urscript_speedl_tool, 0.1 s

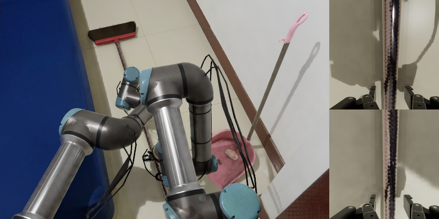R -45 1433 654, -19 95 26, -95 -10 -29, 49. L -172 1437 1051, -9 92 38, -96 3 -29, 50. Camera 1458, 0 84 54, 100 0 0

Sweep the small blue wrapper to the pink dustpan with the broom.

speedl(in_tool([-0.001, -0.001, -0.176, 0.00, 0.00, 0.00]), a=5) # right
rq_move(111) # right
speedl(in_tool([-0.001, 0.001, -0.174, 0.00, 0.00, 0.00]), a=5) # left
rq_move(109) # left
